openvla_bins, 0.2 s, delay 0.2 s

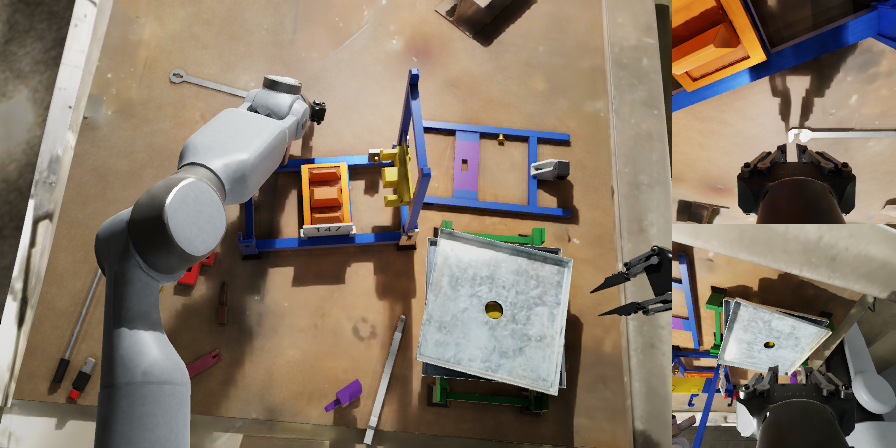R 394 115 945, -63 40 67, 20 91 -36, 33. L -48 -236 1270, 16 -22 96, -96 -28 9, 15. Camera 1149, 0 -32 -95

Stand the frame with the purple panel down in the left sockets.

128 128 128 128 128 128 82 128 127 132 128 129 127 37
